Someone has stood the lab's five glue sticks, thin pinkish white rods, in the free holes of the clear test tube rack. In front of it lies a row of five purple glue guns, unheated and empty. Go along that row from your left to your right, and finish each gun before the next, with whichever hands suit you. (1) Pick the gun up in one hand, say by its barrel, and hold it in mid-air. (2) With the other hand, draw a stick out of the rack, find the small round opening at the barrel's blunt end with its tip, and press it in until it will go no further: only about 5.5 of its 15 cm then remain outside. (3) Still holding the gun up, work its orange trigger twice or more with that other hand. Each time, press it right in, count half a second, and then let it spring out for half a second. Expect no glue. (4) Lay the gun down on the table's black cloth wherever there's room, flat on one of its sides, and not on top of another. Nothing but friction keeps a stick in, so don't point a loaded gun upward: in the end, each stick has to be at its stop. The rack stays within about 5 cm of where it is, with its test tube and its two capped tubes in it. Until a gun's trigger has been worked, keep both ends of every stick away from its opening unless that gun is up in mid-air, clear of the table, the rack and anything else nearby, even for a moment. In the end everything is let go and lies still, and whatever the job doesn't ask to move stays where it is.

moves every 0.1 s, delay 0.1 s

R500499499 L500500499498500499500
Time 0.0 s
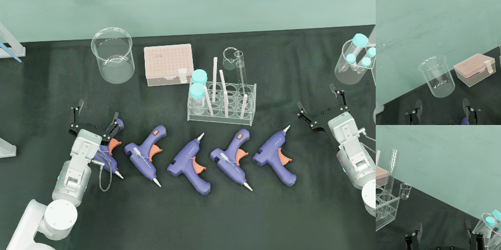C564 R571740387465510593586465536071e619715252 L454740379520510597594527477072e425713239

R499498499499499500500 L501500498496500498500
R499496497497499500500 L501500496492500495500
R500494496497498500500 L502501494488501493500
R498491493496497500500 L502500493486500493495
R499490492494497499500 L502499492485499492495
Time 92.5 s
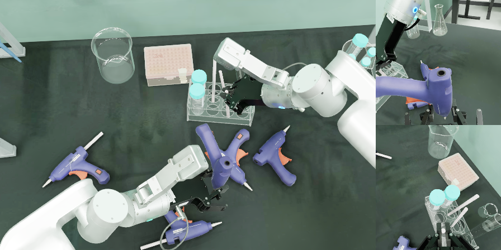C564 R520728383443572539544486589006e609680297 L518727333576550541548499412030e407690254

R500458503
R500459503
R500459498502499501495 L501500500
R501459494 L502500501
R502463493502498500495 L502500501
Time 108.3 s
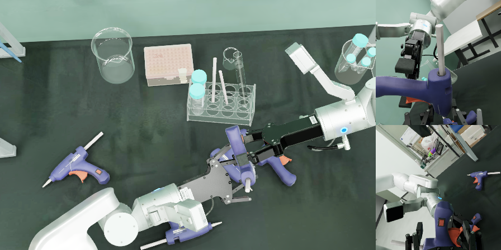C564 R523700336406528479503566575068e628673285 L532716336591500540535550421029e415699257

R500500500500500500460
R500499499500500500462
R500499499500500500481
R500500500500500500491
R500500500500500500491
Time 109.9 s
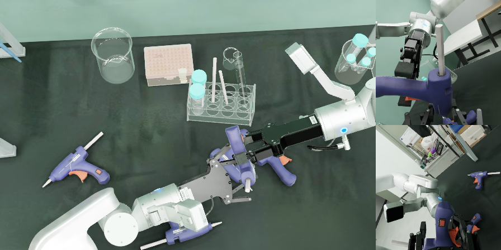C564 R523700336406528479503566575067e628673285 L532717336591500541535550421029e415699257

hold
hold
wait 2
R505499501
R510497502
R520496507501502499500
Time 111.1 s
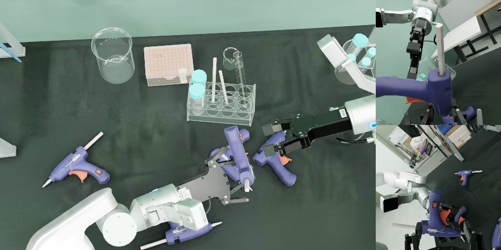C564 R537700343408538493517557580069e635669278 L530719336591508542533549419029e412697256

R522504515511511490493 L483508503492497513490
R522504515512511490500 L480508503492496514490
R522503516512510490494 L479508503492496515490
R522504516511510489500 L480509503491496516490
R522503516511510489495 L480508503491496515490
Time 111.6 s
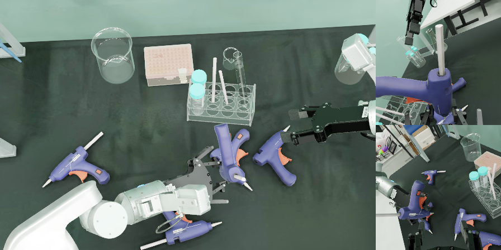C564 R548703351417553519542535584060e641666270 L520726337581538544527542413029e407690256

R522503515511510489500 L480507503492497515490
R522503515510510489495 L480508503492496515490
R521503515510510488500 L480508504492496515490
R519503513509509489495 L481509503491496515490
R516502511508507490500 L481508504492496516490
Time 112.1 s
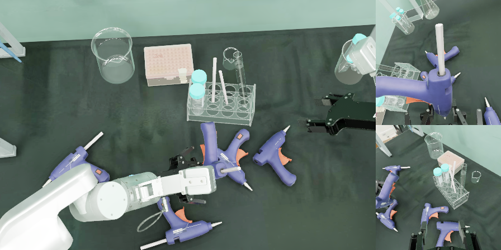C564 R559705360435562544561509578053e644664265 L508732339563566541523534409029e406684261

R512502508505505493500 L482508503492496515490
R508501505503503496500 L482508503492496515490
R505500503502501498500 L480510504492496516490
R502500501 L480509505492496516490
L480509505492495516490
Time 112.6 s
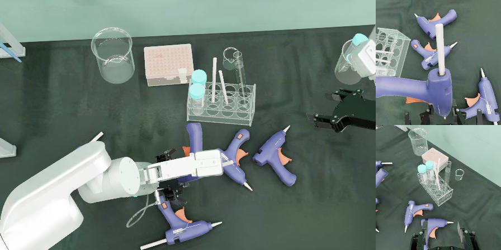C564 R562706362442564550565501576051e645664263 L498738339538587531522524406029e409680270

L480509505492495516490
L480510505492496516490
L479510506492496516490
L479510505493495516490
L479509505493495516490
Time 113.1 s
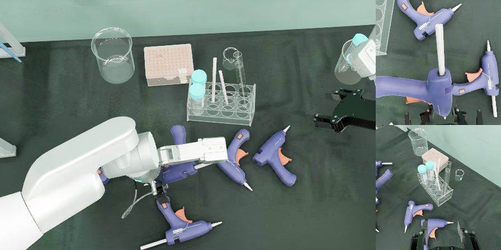C564 R562706362442564550565500576051e645664263 L487744340509598519525516404030e417670283

L479510505492495517490
L477509506493495518490
L469508510494495521490e541443531
L468506512494495520490
L476511508494496516490
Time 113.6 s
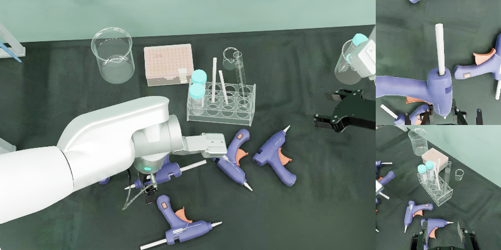C564 R562706362442564550565500576051e645664263 L477750341480598502530508405030e431652297

L481517506495496514490
L489511503497498508490
L494512501499499504490
L496515500499499503490e513503504
L496517498498499503490e515503504
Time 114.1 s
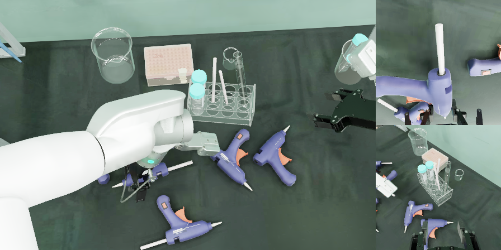C564 R562706362442564550565500576051e645664263 L472757342468595496532507406030e442650302

L496512501
L497510501
L499509499
L499508499
L499508499
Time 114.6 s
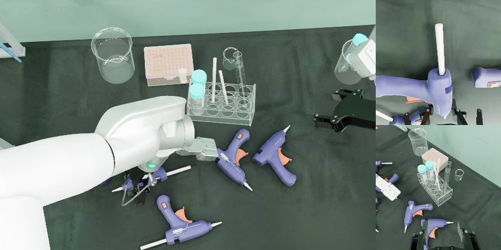C564 R562706362442564550565500576051e645664263 L471762342466594495532507406030e446652303

L499507499e507501502
L500506499e507499502
L498503502
L498502502500500501517
L498501500500499501517
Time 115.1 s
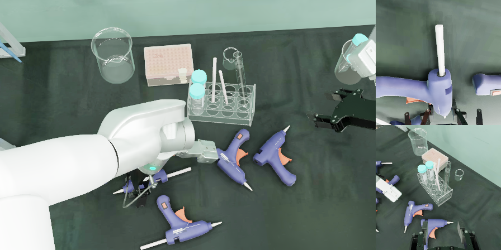C564 R562706362442564550565500576051e645664263 L471764342466594495532507406031e448653303

L499501499500500501515
L500502496
L500502496
L500502496
L500502496
L500502496
L500502496
L500502496
L500502496
L500502496
L500502496
L500502496
L500502496
L500502496
L500502496
L500502496
L500502496
L500502496
R499502499499501499500 L500496496
R497503499 L500491496
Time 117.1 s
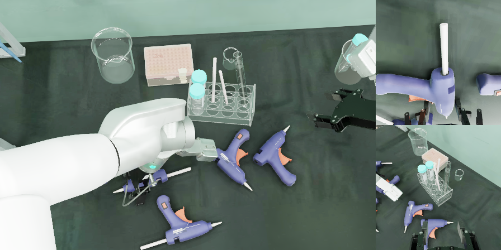C564 R563706362443565550566500575051e644664264 L471764342465594495532507405045e447651303

R493507497498500499500 L499477500501499499500
R491511496497500498500 L498467502
R487516494496500497500 L498462505505498496500
R484519493495500496500 L498462506508497493500
R481524491494500495500 L496468506509495489500
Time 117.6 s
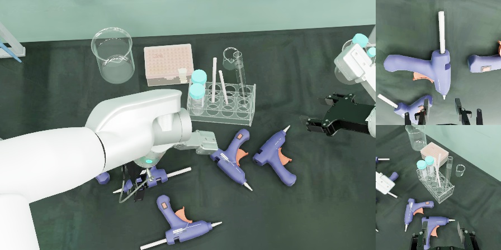C564 R559711361447569548567500574051e642665267 L470750343471596500535511407046e439644299

R479526491493500495500 L496473507511494487500e459486479
R477527490493500495500 L495475506511494487500e460487476
R477527491493500494500 L494474507511495487500
R477528490493500494500 L495475507511494486500
R477527490493500495500 L495476506510494485500e467493470
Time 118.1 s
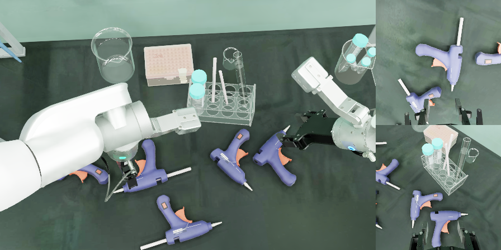C564 R549724357455579541569501573051e636669277 L468738347493598518547519414046e419640287

R478527490493500495495 L495476506510494485500e471490470
R478527490493501494495 L492475508510494487500
R478528490493501494500 L493476506509494486500
R477528490493500494500e478500522 L494475506509494485500
R479528490493500494500e478497522 L494475507509494484496
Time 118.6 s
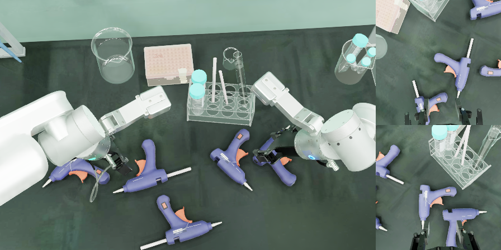C564 R539738352465588532571502571046e626674286 L467726350517592535560518422046e405640271

R481523494495501494500 L495475507508495484500
R482523494496501495500 L494476506507495484500
R484525493496500496500 L494477506507495485500
R490518494497500498500e488495510 L495486504505496491500
R494514495497500498500e491491509 L496487503504497492500
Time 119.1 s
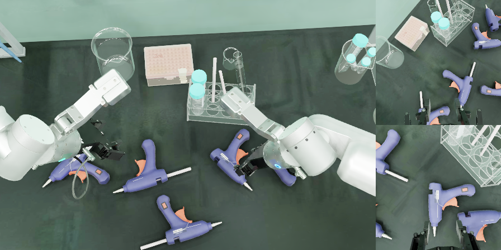C564 R531749349472592526572501570046e617675294 L465715353535580548570511430042e397645257

R496510499 L497485503504498490500
R494510499499500498500 L496486504504497490500
R497507498 L497492502502498494500
R498507497 L497494501501499495500
R499507498e497492504 L498493502502499495500
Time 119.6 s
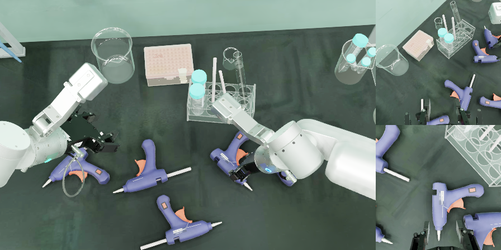C564 R530752349475593526572500569046e614673296 L464710354545572553573505432042e395647251

R498507498e496491505 L496493503502498495500
R499504501 L497494502502498495500
R498503500 L497495502501498496500
R499504499 L498495501501499496500
R499505499 L498494502502499496500
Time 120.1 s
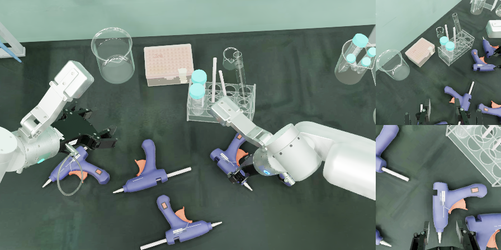C564 R529754349475593526572500570046e613672297 L464706355550566557574501433042e394648248

R499505498e497496503 L497497502
R499503498e497495503 L498500501
hold
hold
hold
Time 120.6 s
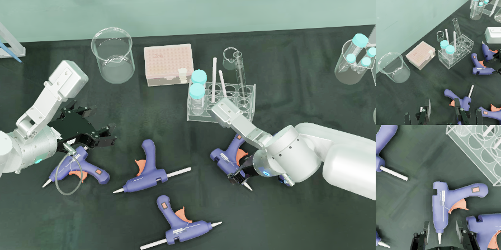C564 R529756349475594525572500570046e613671297 L463706355550564558575501434042e394649247

hold
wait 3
R499506500
R498513500
R499521498499500500500
R499525497
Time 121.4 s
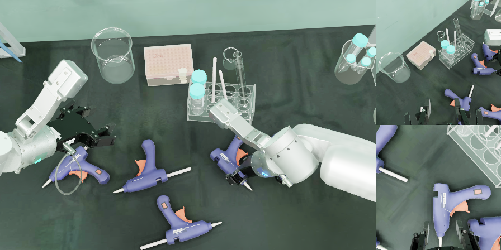C564 R528759349475593525572500570046e611672298 L463706355550564558575501434042e394649247

R500520497
R500513497
R500506499499500500460
R500503499499500500460
R501501499500500499467
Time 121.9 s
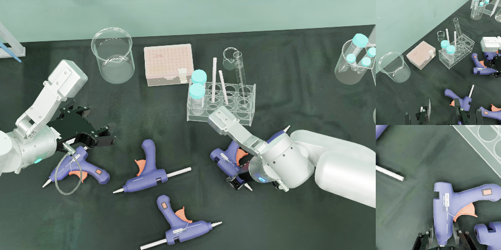C564 R528765349475594525572501569030e610675298 L463706355550564558575501434042e394649247

R501501498500500499471
R501501498500500500471
R500501499499500500471
R500495499 L502500501
R500488499 L505501503
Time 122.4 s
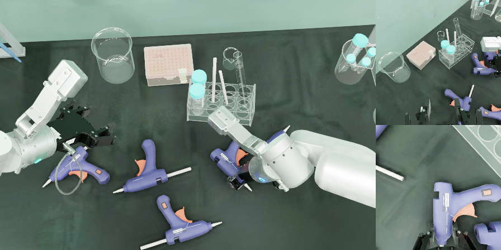C564 R529765348475594524572501569030e611674297 L463706356550564558576501434042e394648248

R501474501501499501490 L512503507499500499500
R502463503503499503490 L517504511
R505462503505497507490 L523506515500501499493
R508466500506496510490 L528507517500501498493
R513474499508495512490 L530509518499501498493
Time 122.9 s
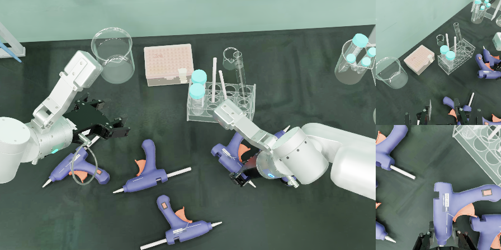C564 R530751347466590526568505573030e618670294 L472708362551563558576498435037e397647257

R514480498509494514490 L531509519
R512490497505497509490 L521506512
R512492496505497508490 L522506512499501499500
R510487495508494512490 L526507517
R512492497505497509490 L522505513e511507519
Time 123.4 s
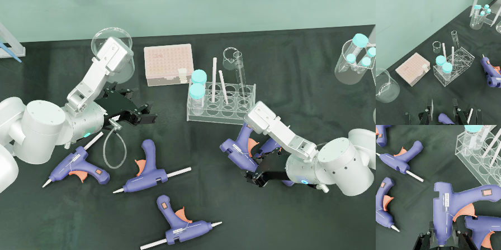C564 R534743345445577533558508581030e632668282 L484711370553563557576496435034e403647270

R513493496505497509490 L521505512500501498494e512509518
R511486495509495513490 L525508517500500498494
R513492496505498508490 L521506512
R512493496505497508490 L522505512499501499500
R510487495509495512490 L526506518
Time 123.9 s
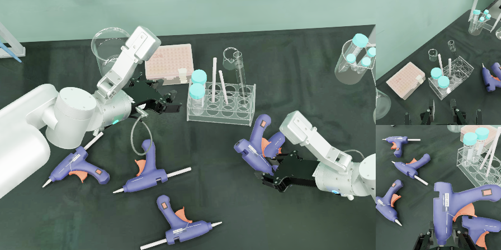C564 R538737343430562535550509586030e640667271 L493714377554563556575493435028e410650280

R513494497506498508490 L522505512500500499500
R512494496505498508490 L522506512500500498494
R511487496508496512490 L525507517499500498494
R513493498506498508490 L522505512
R512495498505498507490 L519504510e515510511
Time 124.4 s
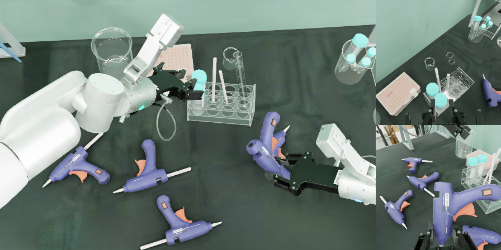C564 R544733341418544537544507590030e644667264 L505717385556562556575491435023e419652289

R508491497507497509490 L517505511500500499500e515511510
R511494498506498508490 L518505510
R508496497504498505490 L512503507
R507496499504499505490 L511502505
R506494499504499505490 L510502505500501499500
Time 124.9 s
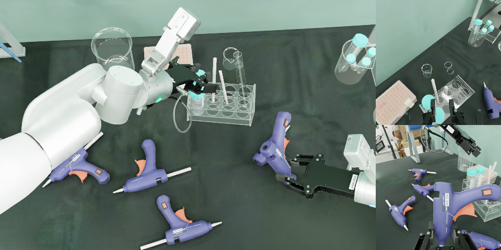C564 R547728339411529536538503592030e645668262 L511719390556561556576491435023e425655293

R506496499503499504490 L510501504
R505495499503499504490 L508501505
R505496499503499504490 L508501504
R505496499503500504490 L508501503500500499495
R505496499503500504490 L508501503499500499495
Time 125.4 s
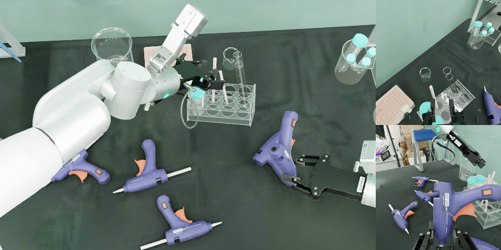C564 R549726338409520535536501593030e645668261 L515720392557561555575490435021e429656295

R503498499502499503490 L505501502
R502500501 L503500501
hold
R500498501
R500498501
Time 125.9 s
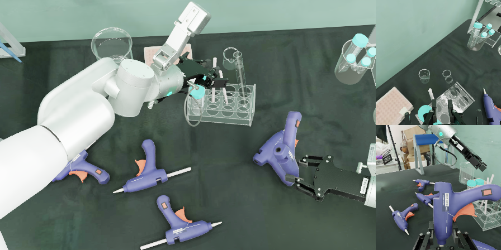C564 R550726338408517535536501593030e645669261 L516720392557561555575489435019e431657297

R500498501
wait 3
L503505502
L506510503
L511519505
L514525508501500501500
L512525506
L508522504
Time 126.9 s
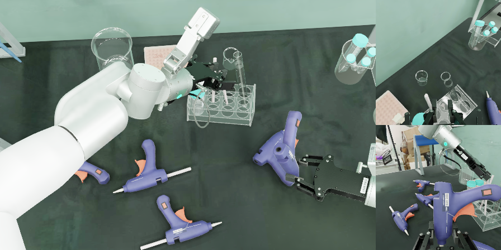C564 R550726338408517535536500593030e645669261 L521728395557561555575489435019e436661299

L503515503
L502510501
L501504501500500501481
L500502500500501501481
L499501500500501500492
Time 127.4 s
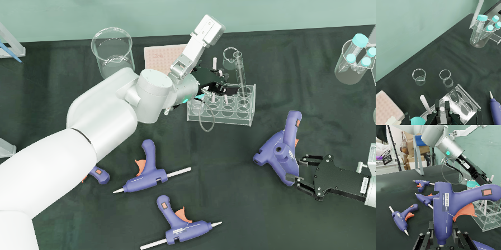C564 R550726338408517535536500593030e645669261 L523733396557561555575489435006e440664300

L499500501501500500495
L499500501501500500495
L499501500500500501495
L500498500
L501494500
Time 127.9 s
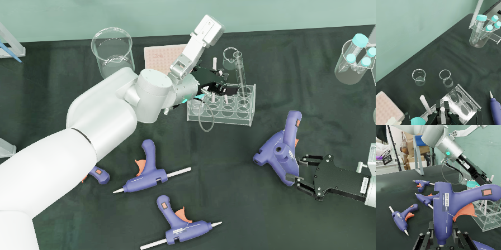C564 R550726338408517535536500593030e645669261 L522733396556562555575490435006e440663300

L502483500
L503472501
L503458503
L503450502e490485498
L502446499e488485496
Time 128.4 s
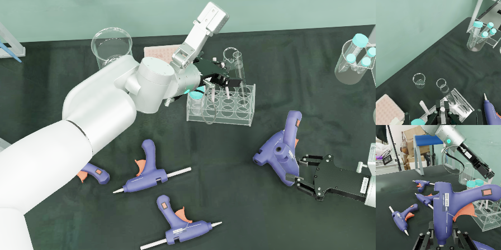C564 R550726338408517535536500593030e645669261 L523719396556563554575490435006e437658299

L502446495502501498495
L504452485503504498495
L504458476504506498495
L504469470504507498495
L504475469504507498495
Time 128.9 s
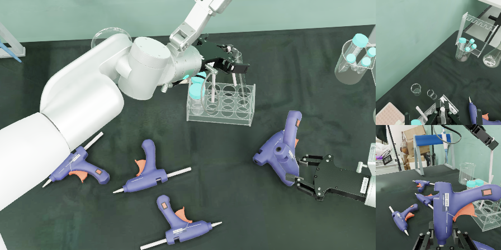C564 R550726338408517535536500593030e645669261 L525699387561559553570491429006e429651295

L504480470504506499495
L505480471504506499495
L505480469504507498495
L504480469504507498495e483503488
L504480469504506498495e484504487
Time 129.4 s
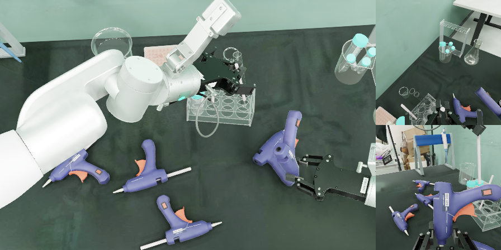C564 R550726338408517535536500593030e645669261 L527690371568555549561495421006e419648289

L506482468504506498495
L505483469504507498495
L504480469505507498495
L504480469505506498495
L505481469505506498495
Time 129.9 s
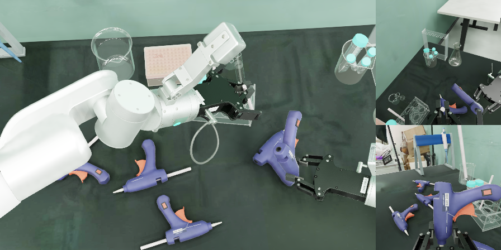C564 R550726338408517535536500593030e645669261 L530681355575549544551498414006e413648283

L504483472504505498495
L504486475504505498495
L504488480503504498495
L503491484502503499495
L503493490e497505497
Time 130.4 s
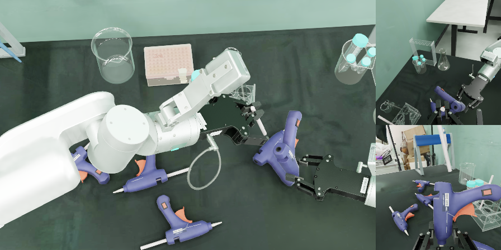C564 R550726338408517535536500593030e645669261 L531676343579546540545502411006e409648278

L503496491502502499495e498506498
L503499491
L503499491
L503499492501501499495
L503499493
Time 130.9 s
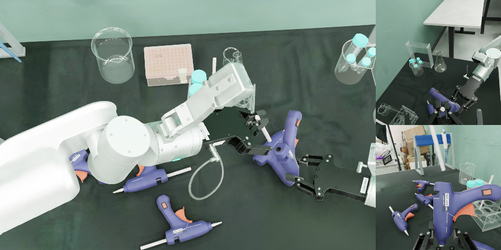C564 R550726338408517535536500593030e645669261 L533675339581544540543503410006e408649278

L503502495
L504504496501501500495
L503503498
L502501498
hold
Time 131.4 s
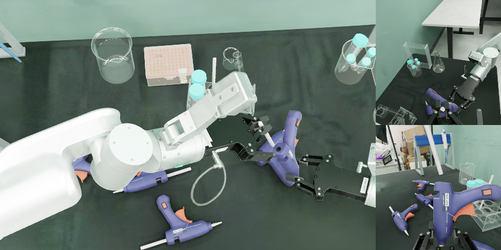C564 R550726338408517535536500593030e645669261 L534676338581544539542504409006e408650278

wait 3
L501501500
L502502500
L504503500
L505504501
L504504501
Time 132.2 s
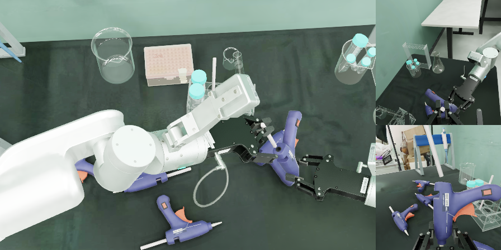C564 R550726338408517535536500593030e645669261 L535677337581543539542504409006e408650278

L503503501
L502504501
L502505500
L502503500
L502501498
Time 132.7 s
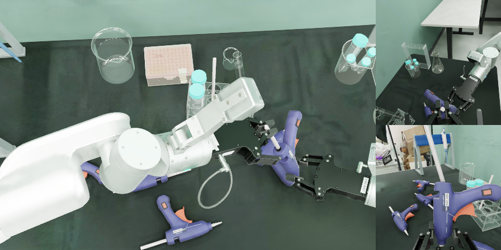C564 R550726338408517535536500593030e645669261 L537679337581543540542504409006e409651279

L501501498498501500495
L501501498497501499495
L497501506492503496495
L494501513487505494495
L492503517486505493495
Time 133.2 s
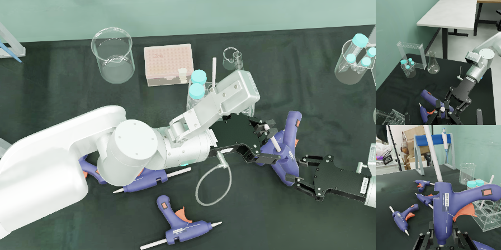C564 R550726338408517535535500594030e645669261 L536679339585543531537493408006e410651280

L494504515488505494495
L495505513490504495495
L498503508494502497495
L498503507495501497495
L498503506494502497495
